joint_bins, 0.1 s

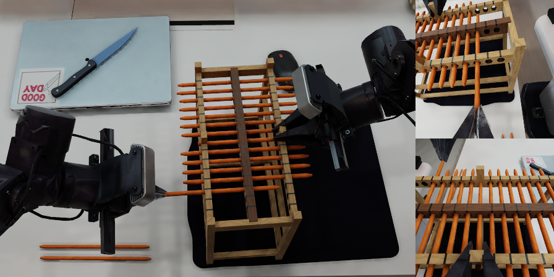R joints 2 108 95 -72 -59 -85, 360 -135 201, -2 86 -51, 100 1 -1, 12. L joints -23 79 60 -33 44 56, 274 58 190, 12 -81 -58, -98 -1 -18, 5. Camera 0 2 830, 49 -3 -87, -6 -100 1

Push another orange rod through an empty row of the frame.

128 128 128 128 128 128 0 121 131 129 134 124 121 0
